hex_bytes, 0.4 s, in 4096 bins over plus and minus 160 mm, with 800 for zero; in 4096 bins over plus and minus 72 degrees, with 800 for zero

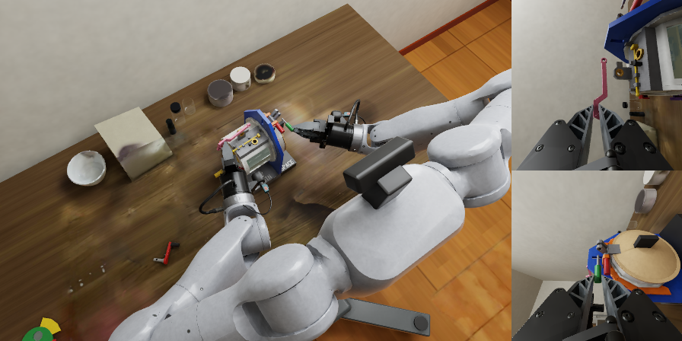R 110 916 547, -99 0 16, 0 100 0, 10. L -82 876 469, -24 3 97, 7 100 -1, 8. Camera 1134, 0 91 42, 100 0 0

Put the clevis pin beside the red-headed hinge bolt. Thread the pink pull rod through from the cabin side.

800800800800800800FFF92988C8C681C89A864FFF
